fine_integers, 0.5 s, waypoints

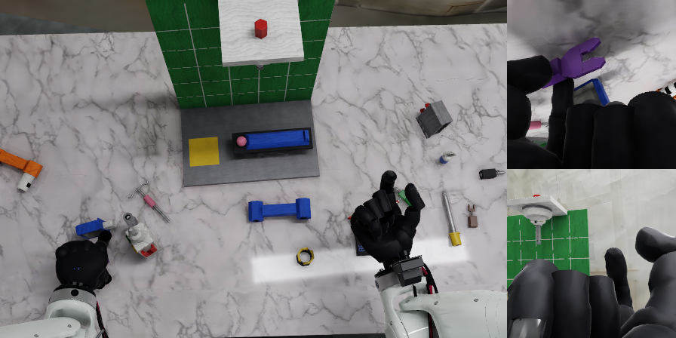R 395 -269 283, 68 -39 63, -67 -67 31, 20, tips -13 -143 195, -2 -163 187, -30 -137 94, -13 -136 82, 2 -128 80. L 311 285 13, 7 -20 -98, 94 34 -1, 9, tips -24 158 180, -16 163 175, -29 139 85, -18 136 76, 1 130 70. Camera 165 -24 1124, 29 0 -96, -2 -100 0
39510,-26908,28336,10912,-648,20369,1958,-1269,-14319,19461,-236,-16264,18715,-2969,-13747,9448,-1329,-13625,8247,191,-12837,8015,31074,28481,1334,17031,24270,-1884,941,-2433,15799,18020,-1628,16288,17458,-2892,13879,8550,-1792,13570,7556,95,13021,6957

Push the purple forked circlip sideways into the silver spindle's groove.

39511,-26906,28337,10905,-659,20364,2226,-1224,-14344,19438,-215,-16218,18683,-2969,-13747,9448,-1330,-13625,8247,189,-12839,8013,31056,28497,5947,17046,24254,-1880,0,-2440,15792,18026,-1630,16294,17462,-2892,13879,8549,-1792,13570,7556,95,13021,6956
